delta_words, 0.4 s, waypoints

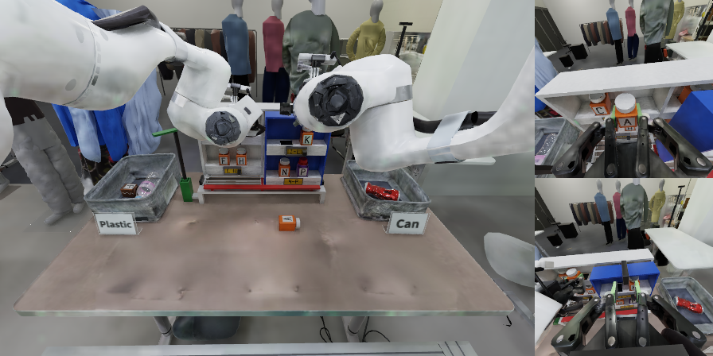R 106 200 640, 4 34 94, 100 0 -4, 38. L -92 294 766, -3 34 94, 100 0 3, 39. Camera 561, 1 55 83, 100 -2 0

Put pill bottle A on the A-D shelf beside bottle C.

R left 1 tipaway 0 close 1 L down 6 away 32 tipaway 0 close 39
